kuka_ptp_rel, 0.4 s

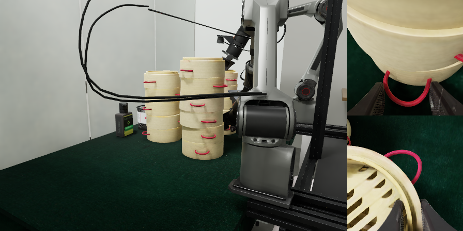R joints 13 74 -59 2 52 -6, 307 -229 233, 45 14 -88, 31 -95 1, 15. L joints -71 122 -56 -59 -26 36, 226 -108 32, 57 -46 -69, -64 -77 -2, 41. Camera -106 773 289, 53 -82 -22, -84 -54 0

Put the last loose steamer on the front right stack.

R: PTP_REL {A1 0.16, A2 0.33, A3 -1.09, A4 -0.55, A5 0.82, A6 0.44}
R: GRIP(42.3)
L: GRIP(0.0)
